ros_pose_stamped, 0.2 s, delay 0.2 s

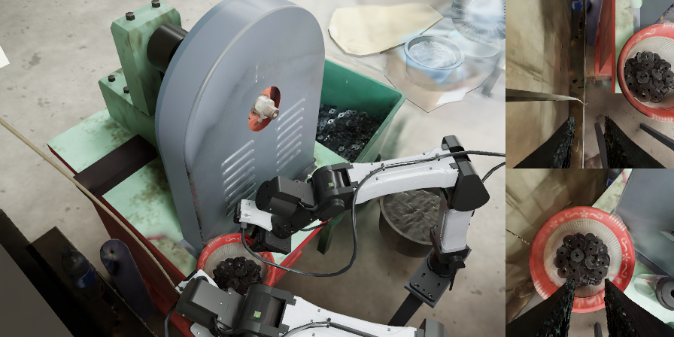R 331 123 183, 44 36 -83, 62 -79 -2, 29. L 281 311 195, 51 0 -86, 0 -100 1, 29. Camera 24 464 1006, 43 -46 -78, -73 -68 0
right_pose: {position: {x: 0.3311, y: 0.1227, z: 0.1828}, orientation: {x: -0.904, y: -0.309, z: -0.276, w: 0.103}}
right_gripper: {position: 0.0294}
left_pose: {position: {x: 0.2805, y: 0.3112, z: 0.1947}, orientation: {x: 0.965, y: 0.003, z: 0.262, w: 0.002}}
left_gripper: {position: 0.0295}

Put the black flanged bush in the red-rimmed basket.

right_pose: {position: {x: 0.3075, y: 0.0954, z: 0.1887}, orientation: {x: -0.912, y: -0.314, z: -0.249, w: 0.087}}
right_gripper: {position: 0.0296}
left_pose: {position: {x: 0.2805, y: 0.3112, z: 0.1947}, orientation: {x: 0.965, y: 0.003, z: 0.263, w: 0.003}}
left_gripper: {position: 0.0297}
